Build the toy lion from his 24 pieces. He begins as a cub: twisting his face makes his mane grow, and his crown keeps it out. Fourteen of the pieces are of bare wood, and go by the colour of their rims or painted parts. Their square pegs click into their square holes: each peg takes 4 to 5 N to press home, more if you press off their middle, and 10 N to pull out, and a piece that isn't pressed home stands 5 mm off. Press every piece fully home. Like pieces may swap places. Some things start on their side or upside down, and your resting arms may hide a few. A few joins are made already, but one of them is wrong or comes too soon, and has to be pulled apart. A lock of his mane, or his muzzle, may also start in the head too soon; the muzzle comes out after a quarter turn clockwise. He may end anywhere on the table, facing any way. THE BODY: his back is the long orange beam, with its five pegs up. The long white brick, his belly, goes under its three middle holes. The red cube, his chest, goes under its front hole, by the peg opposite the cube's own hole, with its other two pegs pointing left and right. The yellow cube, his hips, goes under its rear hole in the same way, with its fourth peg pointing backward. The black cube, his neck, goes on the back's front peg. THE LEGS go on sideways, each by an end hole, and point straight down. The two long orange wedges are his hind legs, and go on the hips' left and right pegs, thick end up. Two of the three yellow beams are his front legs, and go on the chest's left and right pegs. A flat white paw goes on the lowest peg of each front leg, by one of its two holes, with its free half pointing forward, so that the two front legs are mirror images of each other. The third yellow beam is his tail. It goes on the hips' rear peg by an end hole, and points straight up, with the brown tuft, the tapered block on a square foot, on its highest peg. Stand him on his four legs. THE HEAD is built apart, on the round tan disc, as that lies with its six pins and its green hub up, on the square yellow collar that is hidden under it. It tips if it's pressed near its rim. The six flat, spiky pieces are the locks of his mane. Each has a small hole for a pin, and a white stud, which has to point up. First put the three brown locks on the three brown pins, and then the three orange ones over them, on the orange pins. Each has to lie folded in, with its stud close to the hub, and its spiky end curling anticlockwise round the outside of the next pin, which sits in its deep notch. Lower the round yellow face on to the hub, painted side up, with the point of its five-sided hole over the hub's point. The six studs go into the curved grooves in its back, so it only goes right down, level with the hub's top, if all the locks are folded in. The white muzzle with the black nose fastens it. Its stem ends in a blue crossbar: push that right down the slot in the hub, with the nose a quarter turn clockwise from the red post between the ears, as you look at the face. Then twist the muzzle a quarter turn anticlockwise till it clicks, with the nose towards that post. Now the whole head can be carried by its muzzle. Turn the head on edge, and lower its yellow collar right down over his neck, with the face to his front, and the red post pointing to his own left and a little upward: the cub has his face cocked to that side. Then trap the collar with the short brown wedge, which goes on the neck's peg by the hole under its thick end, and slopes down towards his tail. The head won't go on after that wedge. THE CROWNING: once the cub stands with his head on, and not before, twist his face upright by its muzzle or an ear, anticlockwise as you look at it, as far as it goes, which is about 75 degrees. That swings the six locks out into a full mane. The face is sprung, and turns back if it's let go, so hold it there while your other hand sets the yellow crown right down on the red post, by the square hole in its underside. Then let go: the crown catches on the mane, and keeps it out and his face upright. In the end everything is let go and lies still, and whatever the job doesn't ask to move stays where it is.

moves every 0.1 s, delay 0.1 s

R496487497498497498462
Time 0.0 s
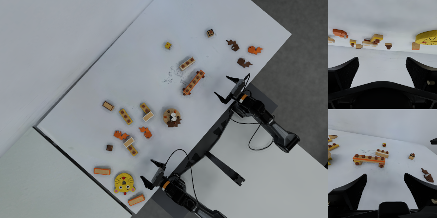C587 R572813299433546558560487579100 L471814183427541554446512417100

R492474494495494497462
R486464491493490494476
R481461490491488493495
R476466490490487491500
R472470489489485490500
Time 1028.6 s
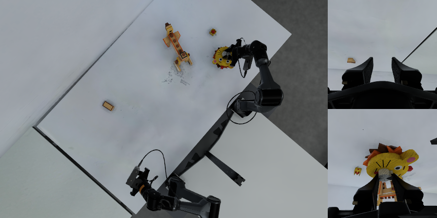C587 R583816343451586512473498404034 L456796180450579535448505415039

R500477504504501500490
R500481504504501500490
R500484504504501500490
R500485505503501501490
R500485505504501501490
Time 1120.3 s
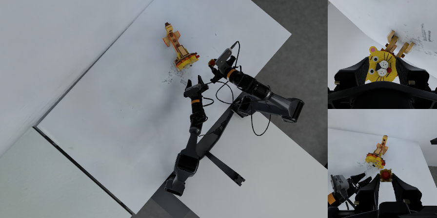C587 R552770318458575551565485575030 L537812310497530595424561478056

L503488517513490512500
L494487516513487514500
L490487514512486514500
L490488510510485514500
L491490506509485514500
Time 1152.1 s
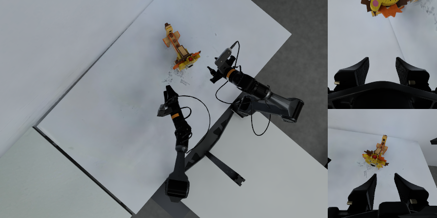C587 R552770318459575551565485574046 L499787290464519591481594473056

L468497477487508508500
L469492472487511509500
L474484468490515511500
L478478467494517512500
L486475467498517513500
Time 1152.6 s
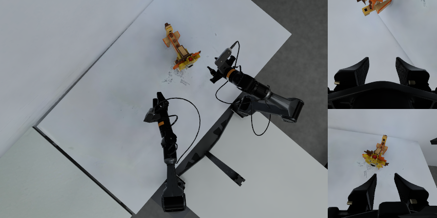C587 R552770318459575551565485574046 L487779280475528593465587465056

L492473468500518515500
L499479469500517517500
L503485470500515516500
L507503471495512515500
L509517471491511515500
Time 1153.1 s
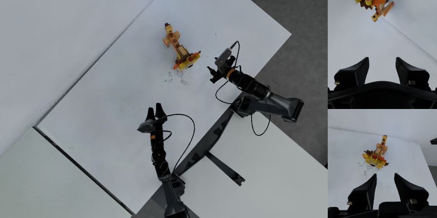C587 R552770318459575551565485574046 L485766268492523597441577477056

L508531470486509516500
L506537469484507515500
L502539467483505514500
L498539466483504514500
L496528476487502509500
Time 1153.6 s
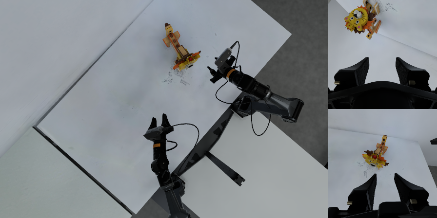C587 R552770318459575551565485574046 L490776255499539592422557475056

L493528476487500510500
L491530472486500511500
L491525477489499509500
L491526474488500510500
L489527471487499511500
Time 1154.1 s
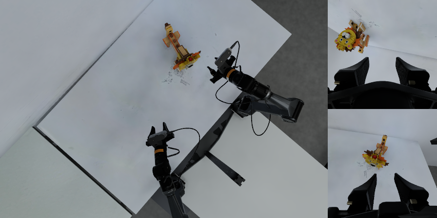C587 R552770318459575551565485574046 L488785245494553585413539469056

L490523476489499508500
L488522477489498509500
L488519478490497508500
L487519478491497508500
L490516482492498506500
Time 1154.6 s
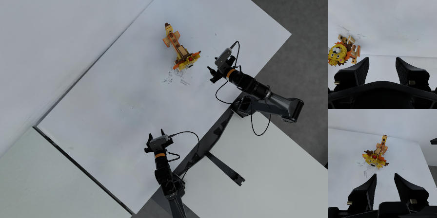C587 R552770318459575551565485574046 L484791235485562577409521465056

L491514485494498505500
L491512487494497504500
L491511488495497504500
L492510489495498503500
L494510490496498503500
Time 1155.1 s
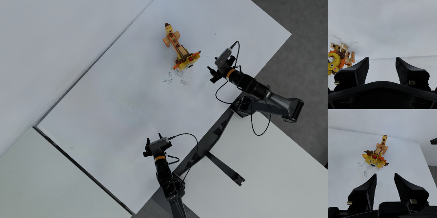C587 R552770318459575551565485574046 L481794230478566572408510463056

L494510490495498502500
L493510489495498503500
L495508491496498502500
L496507494497498500500
L497507496
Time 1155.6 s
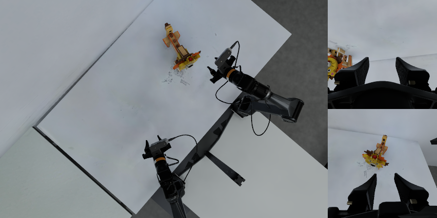C587 R552770318459575551565485574047 L480795227475567570408505462056

L498506497
L498506497
L498506497
L498506497
L498506497
L498506497
L498506497
L498506497
L499505498
L499504499
L499503500
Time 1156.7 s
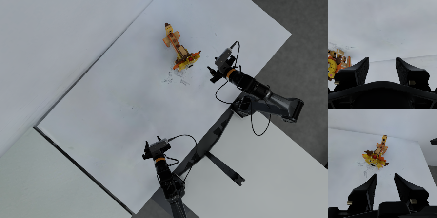C587 R552770318459575551565485574047 L480795226475568569408505461056

L499502500
L500502500
L500502500
L500503500
L500502500
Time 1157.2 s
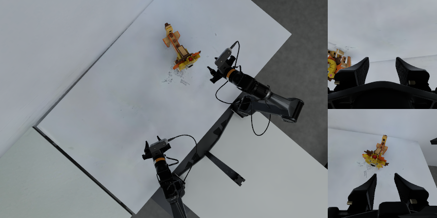C587 R552770318459575551565485574047 L479796226475568569408505461056

L500502500
L499502500
L499502500
L499502500
L500502500
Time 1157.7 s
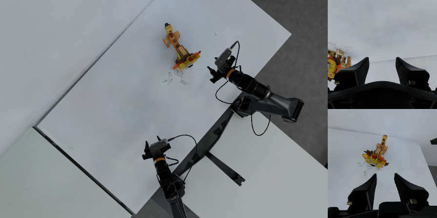C587 R552770318459575551565485574047 L479796226475568569408505461056

hold
hold
L500502500
L499502500
hold
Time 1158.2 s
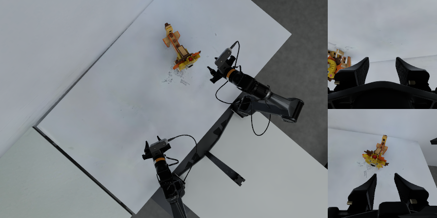C587 R552770318459575551565485574047 L479796226475568569408505461056

hold
hold
hold
hold
hold
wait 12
done
